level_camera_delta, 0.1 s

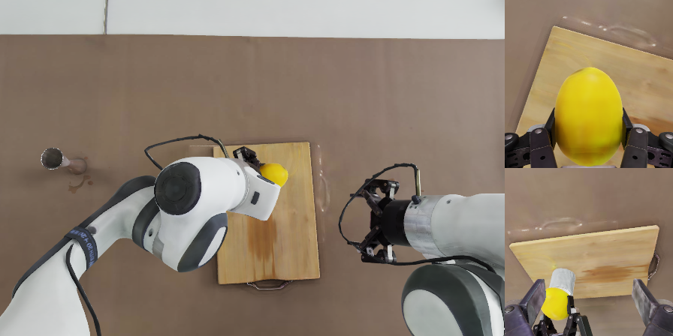R 207 685 -2, -37 93 4, -10 1 -100, 88. L 41 765 84, 38 91 14, 34 0 -94, 60. Camera 856, 2 99 14, 100 -2 0

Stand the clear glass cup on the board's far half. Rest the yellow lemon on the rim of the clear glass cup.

R500500500500500500501 L497500497500500501529
